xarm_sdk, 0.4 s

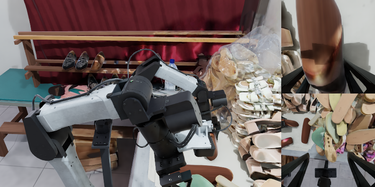R 269 -268 305, 45 2 -89, 0 -100 -3, 98. L 493 143 32, 22 -28 -93, -95 18 -27, 71. Camera 159 -651 763, 2 85 -52, 100 -3 0
right.set_servo_cartesian([269.3, -268.2, 304.7, -178.4, -26.8, -0.7])
right.set_gripper_position(850)
left.set_servo_cartesian([493.0, 143.2, 32.4, -163.6, -13.2, -104.4])
left.set_gripper_position(613)

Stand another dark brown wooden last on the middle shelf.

right.set_servo_cartesian([269.3, -268.1, 304.7, -178.3, -26.8, -0.6])
left.set_servo_cartesian([489.3, 139.9, 65.1, -163.6, -13.7, -93.7])
left.set_gripper_position(262)
